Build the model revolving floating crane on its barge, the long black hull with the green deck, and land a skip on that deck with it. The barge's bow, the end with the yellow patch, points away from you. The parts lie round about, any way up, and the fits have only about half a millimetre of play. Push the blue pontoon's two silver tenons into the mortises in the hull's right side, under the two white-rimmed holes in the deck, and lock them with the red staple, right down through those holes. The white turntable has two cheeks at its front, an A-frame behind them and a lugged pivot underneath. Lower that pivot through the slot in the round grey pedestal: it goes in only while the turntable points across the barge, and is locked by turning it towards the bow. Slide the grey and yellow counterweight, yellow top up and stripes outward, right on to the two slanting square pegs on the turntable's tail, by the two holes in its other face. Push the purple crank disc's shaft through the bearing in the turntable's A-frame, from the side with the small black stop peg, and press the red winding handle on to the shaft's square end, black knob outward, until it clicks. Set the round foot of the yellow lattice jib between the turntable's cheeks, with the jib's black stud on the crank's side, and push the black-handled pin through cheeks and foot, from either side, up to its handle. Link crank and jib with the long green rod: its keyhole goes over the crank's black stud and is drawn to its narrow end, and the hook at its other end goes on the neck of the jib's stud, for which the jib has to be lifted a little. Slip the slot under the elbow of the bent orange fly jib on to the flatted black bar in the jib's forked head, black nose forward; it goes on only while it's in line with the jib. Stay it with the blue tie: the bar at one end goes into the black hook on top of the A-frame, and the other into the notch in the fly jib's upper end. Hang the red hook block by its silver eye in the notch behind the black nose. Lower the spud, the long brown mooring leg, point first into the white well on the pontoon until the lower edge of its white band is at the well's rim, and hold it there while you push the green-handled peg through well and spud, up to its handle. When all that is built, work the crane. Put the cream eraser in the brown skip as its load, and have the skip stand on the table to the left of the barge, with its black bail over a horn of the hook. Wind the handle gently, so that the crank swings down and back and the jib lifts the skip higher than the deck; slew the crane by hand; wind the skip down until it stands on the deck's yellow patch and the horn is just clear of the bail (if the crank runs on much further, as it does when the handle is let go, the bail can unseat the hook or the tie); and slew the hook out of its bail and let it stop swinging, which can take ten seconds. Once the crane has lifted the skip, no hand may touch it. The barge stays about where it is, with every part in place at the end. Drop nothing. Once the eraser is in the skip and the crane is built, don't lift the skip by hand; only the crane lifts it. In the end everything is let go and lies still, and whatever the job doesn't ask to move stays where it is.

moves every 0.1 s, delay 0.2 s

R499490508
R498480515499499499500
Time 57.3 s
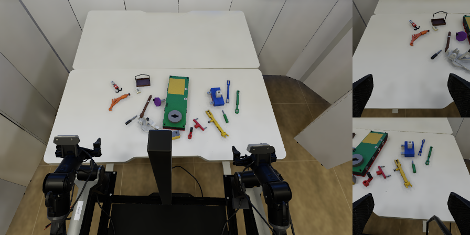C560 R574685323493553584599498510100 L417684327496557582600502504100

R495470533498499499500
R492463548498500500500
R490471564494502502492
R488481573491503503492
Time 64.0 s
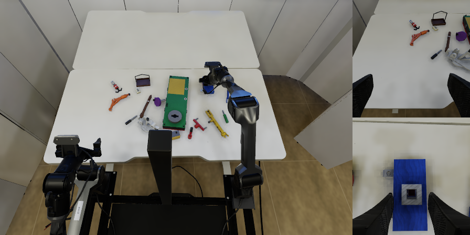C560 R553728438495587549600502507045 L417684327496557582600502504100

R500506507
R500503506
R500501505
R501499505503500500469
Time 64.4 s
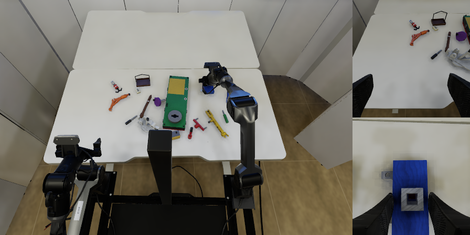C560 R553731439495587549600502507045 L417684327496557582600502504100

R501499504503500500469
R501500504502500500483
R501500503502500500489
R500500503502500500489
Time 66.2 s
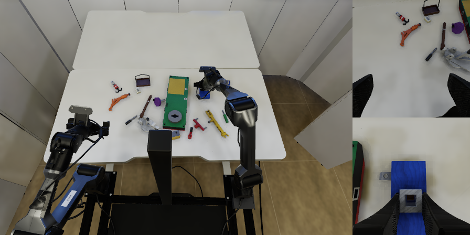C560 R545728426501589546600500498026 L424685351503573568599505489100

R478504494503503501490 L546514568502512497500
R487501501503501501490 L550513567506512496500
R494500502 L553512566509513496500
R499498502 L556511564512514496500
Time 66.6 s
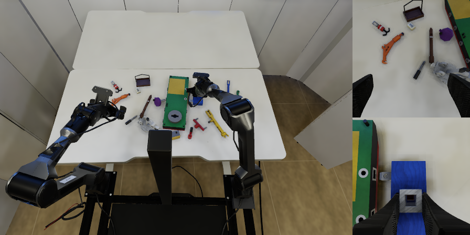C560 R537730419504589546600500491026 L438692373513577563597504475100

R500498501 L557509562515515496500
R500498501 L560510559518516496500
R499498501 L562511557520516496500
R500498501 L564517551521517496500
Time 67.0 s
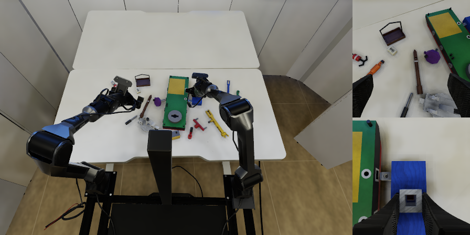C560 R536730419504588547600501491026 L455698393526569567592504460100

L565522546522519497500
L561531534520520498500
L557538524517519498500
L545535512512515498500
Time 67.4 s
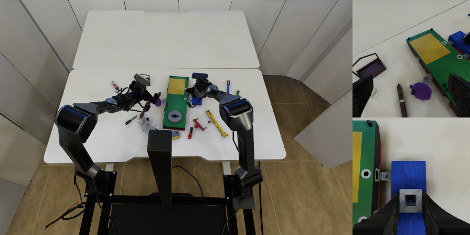C560 R536730419504588547600500491026 L476707408542554573583510445100

L535530505508511498500
L521515502505507498500
L512504501504504499500
L507498501503502499500
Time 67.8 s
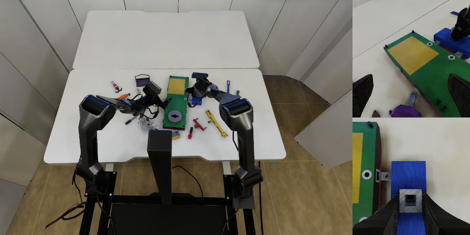C560 R536730419503588548600501491026 L489720412554545571574515434100

L505497501
L505497501
L504498501
L503499501
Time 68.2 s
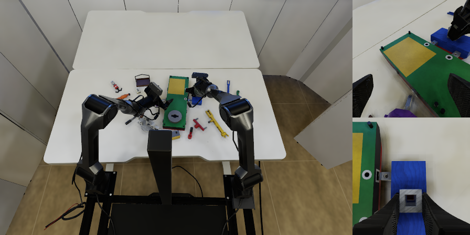C560 R536730419504588548600501491026 L490721412556544570572516433100

hold
hold
hold
hold
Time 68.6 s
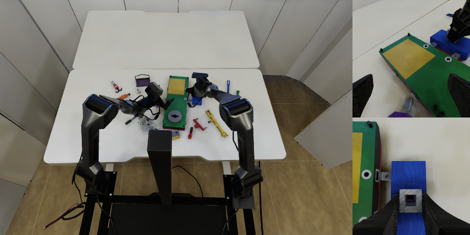C560 R536730419504588547600500491026 L491720412557543570572516432100

R500500500501500500490
R499501500502500500490
hold
R498502499
R497502499
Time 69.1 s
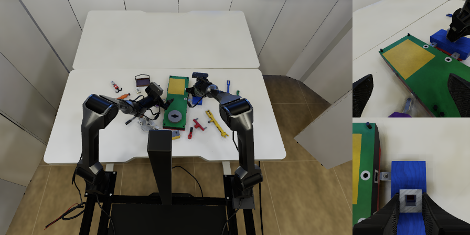C560 R537730420505588548600500491026 L491720412557543570572516432100

R497502498
R497502498
R497502499
R498501499
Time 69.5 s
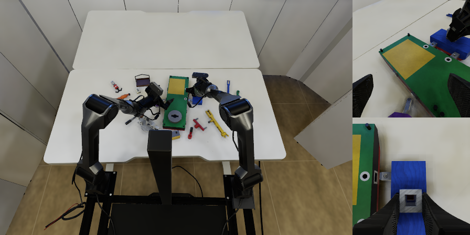C560 R536730420505587549600500491026 L491720412557543570572516432100

hold
hold
hold
hold
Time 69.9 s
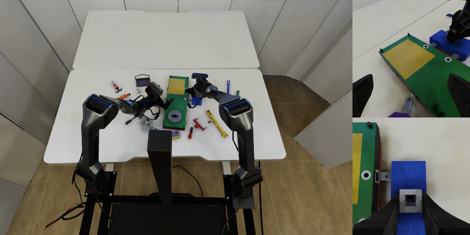C560 R536731420504587549600500491026 L491720412557543570572516432100

R499500499
R498500499
R498500500
R497500500
R497499500
R498500501
R498500501
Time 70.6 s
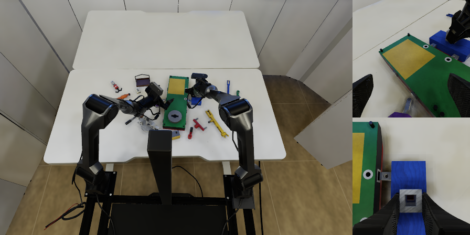C560 R535731419504587549600501492026 L491720412557543570572516432100

R498500501
R497500502
R496500502
R496500502
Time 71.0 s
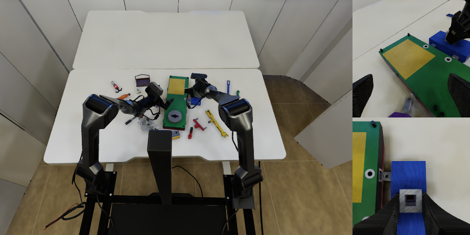C560 R535731419503587549600501491026 L491720412557543570572516432100

R497500501
R498500501
R498500501
hold
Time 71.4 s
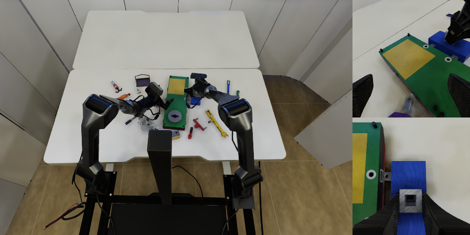C560 R534730419504587549600501491026 L491720412557543570572516432100

hold
hold
hold
hold
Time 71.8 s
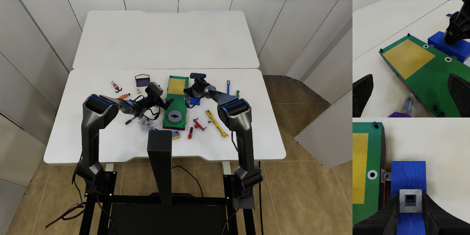C560 R534730420504587549600501491026 L491720412557543570572516432100

R497500500500499501490
R494500501
R493501501500499502490
R492500501
R492500501
R490500501
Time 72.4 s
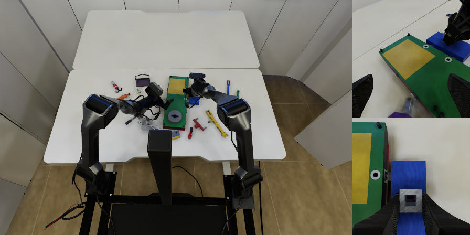C560 R532731420503587549600501492026 L491720412557543570572516432100

R489500500500501501490
R491500500
R495500500
hold
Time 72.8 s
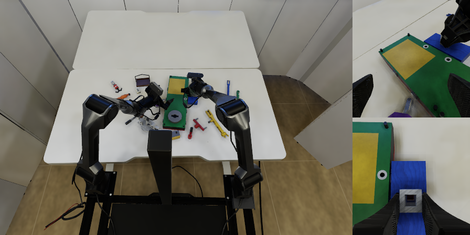C560 R530731420503587549600501493026 L491720412557543570572516432100

hold
hold
hold
R499500500500500500514 L511499492496501500500
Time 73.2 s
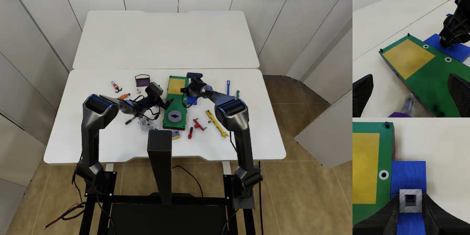C560 R529731420503587549600501492026 L491720412557543570572516432100

R500500500500500500512 L521499484491503500500
R500490493500500500508 L535502469483504501488
R502482486 L544501457478504503488
R508475478500498498500 L548501445475503505468
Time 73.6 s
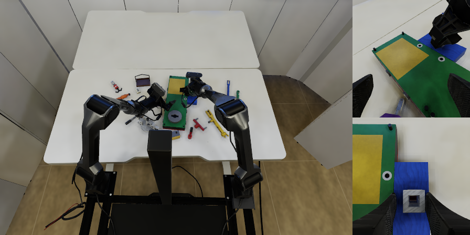C560 R528730420503587550600501492037 L495721409558547567570513430097

R513472473501495497500 L548502438474501508474
R532479478507490496500 L544504434474498511462
R548486488513486496500 L541506432475495513473
R559484497520482498511 L537508436478491514487
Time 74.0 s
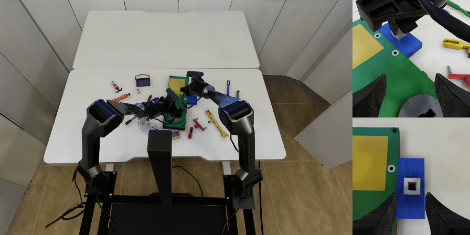C560 R529721414501586552600502495037 L512723391556566549566499425057

R564478503525480501511 L533509441483489515500
R558468494526476505521 L524519465489491512500
R550461483525474507516 L516528486494493508500
R537460462521473509523 L505523500497496505500
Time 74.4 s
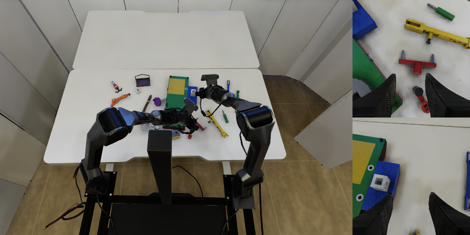C560 R548715413491572568599500513051 L527724370544582536572492431037

R528461448518473509516 L498513503499497503500
R515468435513474507523 L495504503500498502500
R506473428511475505516 L495500503
R495482424508477504514 L495500502
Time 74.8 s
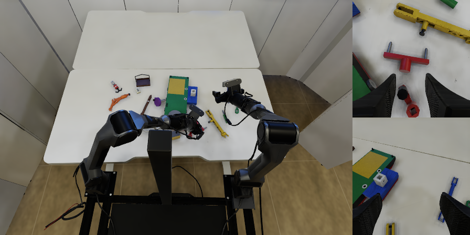C560 R561701402464551578591502541081 L530731368539586534574493434037

R488488422507479504507 L496500502
R481495427506481503500 L496501502
R477499432505483502500 L496500502
R478502446504486502500 L498500501
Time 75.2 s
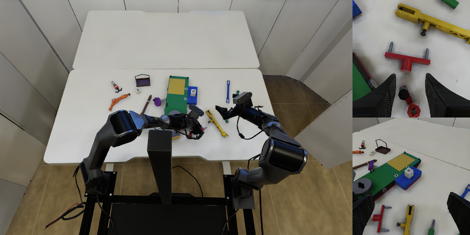C560 R560693379443541571578502562099 L530731368538586535575494434037

R482504457502490502500
R489504474501494502500
R495503486500497501500
R498503493
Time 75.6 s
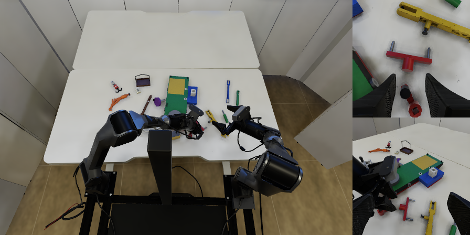C560 R553692363432536563568501573099 L529731368537586535575494434037

R499503495
R499503496
R499503496
R499502497
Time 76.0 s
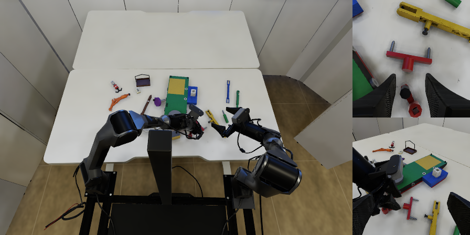C560 R552692361430536562567501574099 L529731368537586535575494434037

R500501498
hold
hold
hold
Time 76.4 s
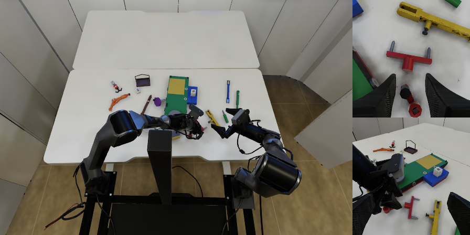C560 R552693360430536562567501574099 L529731368537586535575494434037

hold
L502507504
L504513508
L505514508
L506515507
L507513506
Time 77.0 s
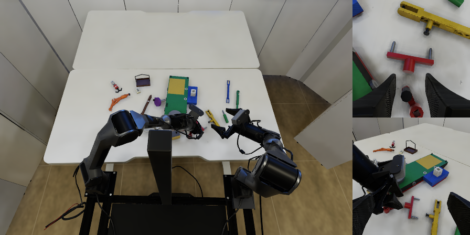C560 R552693360430536562567501574099 L529733369536586535576495435037

L507511506
L507510505
L506508504
L506508503
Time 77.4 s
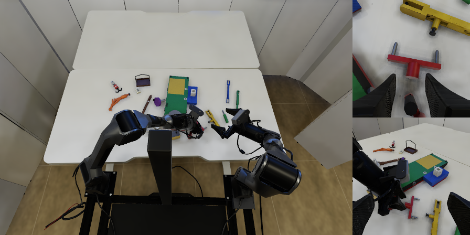C560 R552693360430536562567501574099 L530737371536587535576495435037

L506508503
L506508504
L505506503
L504503502
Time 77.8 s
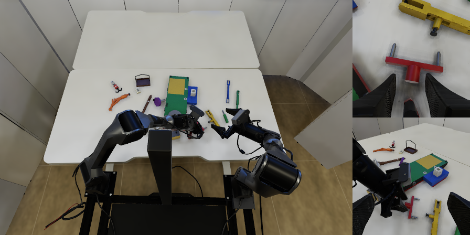C560 R552693360430536562567501574099 L531739372536586535576495435037

L504502500500500499471
L504502500500500499471
L503502500500500499485
L502503500500500499489
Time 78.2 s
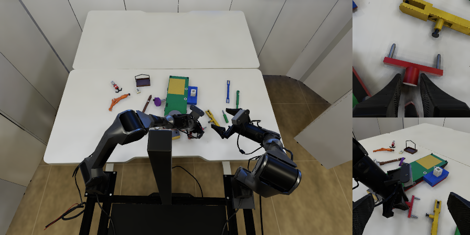C560 R552693360430536562567501574099 L531740373536586535576495435022

L502503500500500499489
L502502499500500499489
L500502499
L500502499
